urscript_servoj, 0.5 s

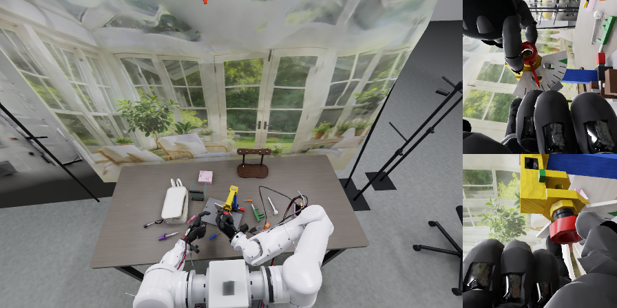R joints -20 -55 -37 -127 -129 21 61, 366 6 221, 86 -14 -48, -34 -87 -35, 32, tips -21 -128 208, -8 -164 200, -10 -118 108, 4 -116 106, 15 -113 97. L joints 121 -65 -82 -106 -23 -21 -20, 322 95 215, 6 -82 57, 90 -20 -38, 73, tips -47 115 200, -28 198 196, -8 128 111, 4 125 96, 20 119 86. Camera -103 -8 1268, 65 -3 -76, -5 -100 -1
servoj([-0.3424, -0.9574, -0.6460, -2.2084, -2.2535, 0.3696, 1.0573]) # right
rq_move(170) # right
set_thumb([-0.021, -0.128, 0.208]) # right
set_index([-0.008, -0.164, 0.200]) # right
set_middle([-0.010, -0.118, 0.108]) # right
set_ring([0.004, -0.116, 0.106]) # right
set_little([0.015, -0.113, 0.097]) # right
servoj([2.1130, -1.1318, -1.4317, -1.8457, -0.4027, -0.3605, -0.3514]) # left
rq_move(55) # left
set_thumb([-0.047, 0.115, 0.200]) # left
set_index([-0.028, 0.198, 0.196]) # left
set_middle([-0.008, 0.128, 0.111]) # left
set_ring([0.004, 0.125, 0.096]) # left
set_little([0.020, 0.119, 0.086]) # left

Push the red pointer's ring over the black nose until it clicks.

servoj([-0.3364, -0.9521, -0.6448, -2.2023, -2.2454, 0.3769, 1.0433]) # right
rq_move(255) # right
set_index([-0.008, -0.165, 0.201]) # right
set_ring([0.004, -0.116, 0.107]) # right
set_little([0.015, -0.113, 0.096]) # right
rq_move(49) # left
set_thumb([-0.046, 0.115, 0.200]) # left
set_index([-0.027, 0.198, 0.196]) # left
